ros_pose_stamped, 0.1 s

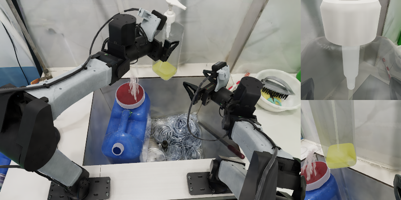R 307 -179 203, 80 59 -12, 58 -81 -8, 98. L 401 -74 311, 63 -75 -19, -77 -64 1, 85. Camera -117 0 721, 55 -2 -83, -5 -100 0
right_pose: {position: {x: 0.3074, y: -0.1795, z: 0.2032}, orientation: {x: -0.720, y: -0.202, z: -0.622, w: 0.232}}
right_gripper: {position: 0.0977}
left_pose: {position: {x: 0.4005, y: -0.0737, z: 0.3111}, orientation: {x: 0.701, y: -0.323, z: 0.574, w: 0.272}}
left_gripper: {position: 0.0845}

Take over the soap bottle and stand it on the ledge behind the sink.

right_pose: {position: {x: 0.3053, y: -0.1668, z: 0.1951}, orientation: {x: -0.711, y: -0.248, z: -0.618, w: 0.226}}
right_gripper: {position: 0.0982}
left_gripper: {position: 0.0441}
